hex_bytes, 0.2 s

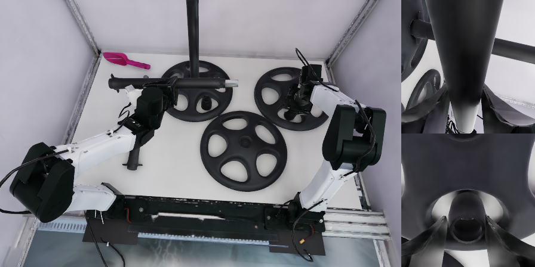R 385 778 513, 16 88 45, 95 -1 -32, 46. L -91 605 505, 9 24 97, -5 -97 24, 37. Camera 825, 0 89 46, 100 0 0

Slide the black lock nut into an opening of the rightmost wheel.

7EF8038058008008005B9800800800800800800FFF
